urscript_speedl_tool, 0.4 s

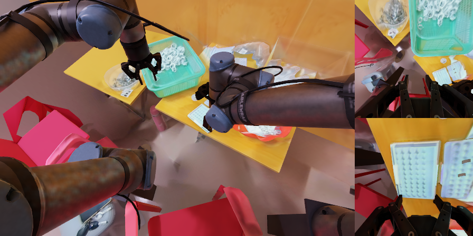R 97 650 351, 0 98 -18, 75 12 65, 88. L -167 437 453, -1 100 0, 96 1 28, 51. Camera 657, -10 85 52, 99 12 0

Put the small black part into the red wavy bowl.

speedl(in_tool([-0.009, -0.007, -0.050, -0.01, 0.01, 0.00]), a=5) # right
rq_move(118) # right
speedl(in_tool([0.000, 0.000, 0.000, 0.00, 0.00, 0.00]), a=5) # left
rq_move(108) # left
